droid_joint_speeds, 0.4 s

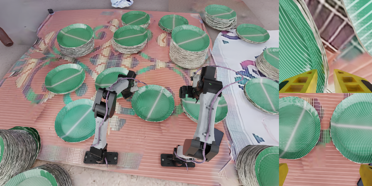R joints -14 79 97 -82 -7 -10, 285 -279 299, 46 1 -89, -2 -100 -2, 94. L joints -19 124 97 -54 -13 39, 437 120 46, 22 16 -96, -80 -53 -27, 21. Camera -185 -5 982, 57 2 -82, 3 -100 0

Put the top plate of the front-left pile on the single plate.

[0.00, 0.00, 0.00, 0.00, 0.00, 0.00, 0.00, 0.00, -0.01, 0.01, -0.02, 0.00, 0.00, 0.77]
